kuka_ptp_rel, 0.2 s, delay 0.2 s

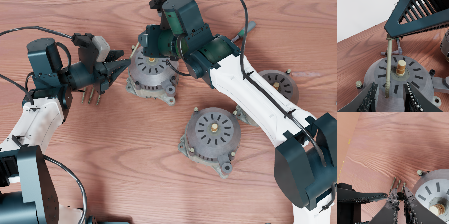R joints 37 115 98 -18 -18 36, 434 127 226, 45 71 -55, 34 -70 -63, 8. L joints 9 92 50 7 60 27, 399 179 192, 56 -77 -30, -79 -60 6, 23. Camera -3 1 921, 35 8 -93, 5 -100 -7

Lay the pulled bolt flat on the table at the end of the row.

R: PTP_REL {A1 0.06, A2 -0.05, A3 -0.06, A4 0.00, A5 0.13, A6 0.13}
R: GRIP(2.6)
L: PTP_REL {A1 -0.02, A2 0.12, A3 -0.15, A4 0.65, A5 0.05, A6 -0.38}
L: GRIP(23.9)
